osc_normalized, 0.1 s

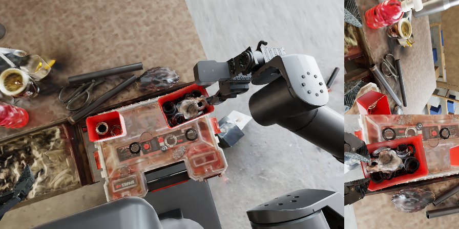R 334 -263 140, 11 29 -95, 99 -14 8, 33. L 276 321 184, 79 -25 -56, -30 -95 -1, 95. Camera 170 -105 773, 19 -5 -98, -26 -97 0

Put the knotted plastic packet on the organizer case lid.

[-0.001, 0.009, -0.001, -0.019, 0.009, 0.032, 0.32, 0.000, 0.000, 0.000, 0.000, 0.000, 0.000, -1.00]
